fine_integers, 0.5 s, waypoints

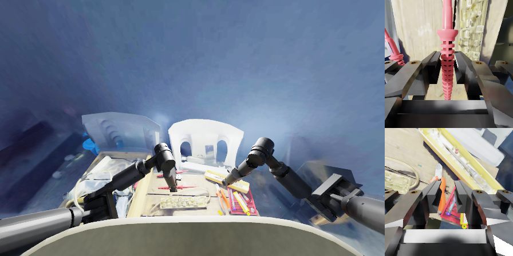R 459 -210 123, 21 8 -97, 34 -94 0, 21. L 458 97 87, 0 -8 -100, -100 -1 0, 21. Base. Camera 115 -2 818, 78 -1 -63, -1 -100 0
45875,-21029,12345,-30353,-5365,-3506,2109,45771,9667,8696,21881,-21725,942,2055,0,0,0

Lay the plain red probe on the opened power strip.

45898,-21031,12324,-30360,-5353,-3504,2166,40032,4124,7367,22023,-21552,917,1469,-7,-5,-2
